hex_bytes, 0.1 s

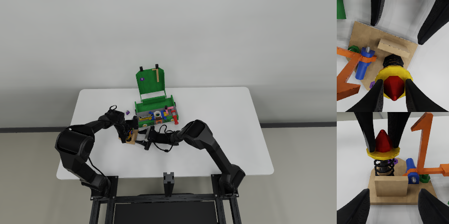R -166 955 384, -93 32 18, 19 0 98, 51. L -231 916 381, 1 100 0, 18 0 -98, 21. Camera 991, 1 87 50, 100 -1 0

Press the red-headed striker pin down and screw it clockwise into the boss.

7FE80183680080080077C800800800800800800FFF
